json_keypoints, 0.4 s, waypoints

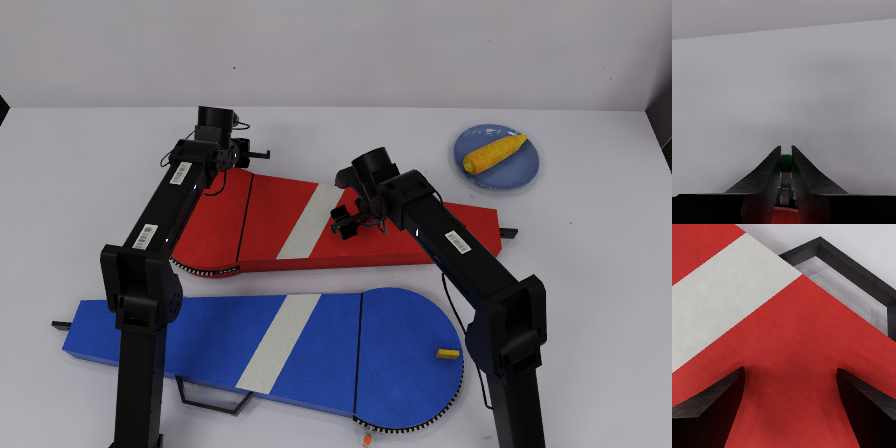R 475 -50 65, 41 22 -89, 47 -88 0, 69. L 636 222 70, 69 -4 -72, -8 -100 -2, 12. Camera -41 -2 880, 52 1 -85, 1 -100 0
{"right": {"points": [426.8, -75.5, 172.0, 454.7, -10.5, 65.5, 496.2, -88.7, 65.4]}, "left": {"points": [553.0, 227.0, 157.0, 634.3, 205.7, 69.9, 636.9, 237.8, 70.5]}}

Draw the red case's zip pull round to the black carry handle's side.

{"right": {"points": [426.6, -76.6, 148.6, 446.1, -14.6, 38.2, 488.6, -93.4, 37.8]}, "left": {"points": [548.8, 200.8, 147.1, 627.3, 182.6, 57.6, 629.4, 202.5, 57.7]}}
